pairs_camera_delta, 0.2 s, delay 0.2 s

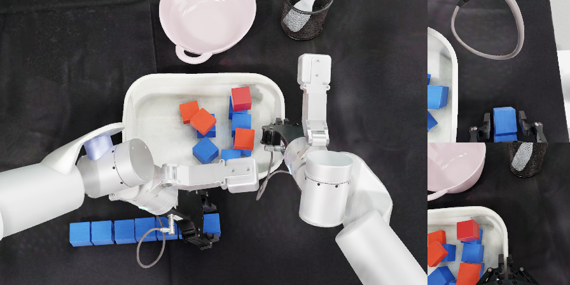R 111 -28 1127, -12 -34 93, 99 3 14, 4. L -9 125 1099, 48 36 80, 7 89 -44, 44. Camera 1110, 0 -35 -94

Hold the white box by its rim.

R: position x=+0 y=+0 z=+1 grip=+12 | L: position x=-6 y=-19 z=-32 rotation rx=+0.5 ry=-1.6 rz=-6.3 grip=-20
